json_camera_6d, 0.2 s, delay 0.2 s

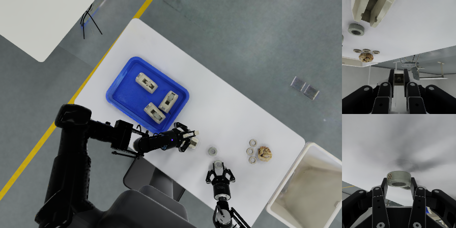R 245 266 956, 8 -67 74, -96 15 24, 44. L 98 91 850, 80 -13 58, -18 -98 4, 17. Camera 1003, 0 -3 -100
{"right": {"position": [0.245, 0.266, 0.956], "rotation": [0.272, 0.730, 0.627, -0.959, 0.151, 0.240], "gripper": 0.044}, "left": {"position": [0.098, 0.091, 0.850], "rotation": [-0.567, 0.141, 0.812, -0.184, -0.982, 0.042], "gripper": 0.017}}

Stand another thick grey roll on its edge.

{"right": {"position": [0.252, 0.266, 0.952], "rotation": [0.944, 0.297, 0.145, -0.317, 0.691, 0.650], "gripper": 0.000}, "left": {"position": [0.098, 0.091, 0.851], "rotation": [-0.566, 0.140, 0.812, -0.184, -0.982, 0.042], "gripper": 0.011}}
